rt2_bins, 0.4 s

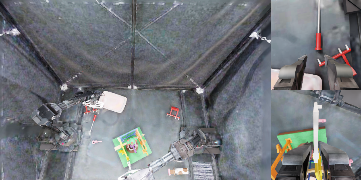R -228 -6 192, 8 2 -100, -30 95 -1, 8. L 188 284 61, -22 1 -97, 17 98 -3, 40. Camera -197 -1 1249, 44 -2 -90, 2 -100 3

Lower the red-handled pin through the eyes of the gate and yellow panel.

0 128 128 128 128 128 128 255 128 128 128 127 127 128 97
